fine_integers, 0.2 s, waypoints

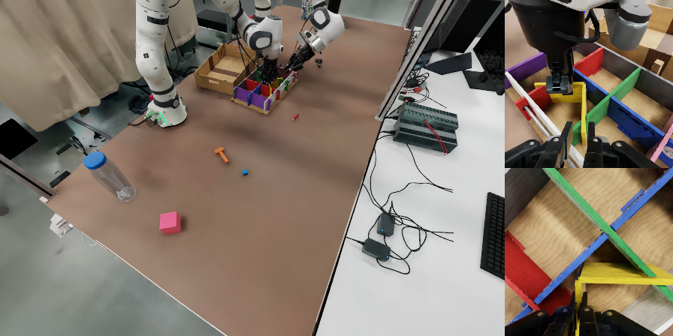R 360 -98 65, -2 -2 -100, 73 68 -3, 7. L 425 1 124, -59 -47 -66, -64 77 1, 22. Camera 852 -1152 858, -30 50 -81, 88 48 -2
36030,-9828,6522,-12421,-28731,492,687,42528,117,12409,7874,-21711,3416,2161

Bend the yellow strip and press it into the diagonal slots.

36032,-9836,6294,-12443,-28727,495,2016,42685,2147,12495,9128,-21669,3565,6153
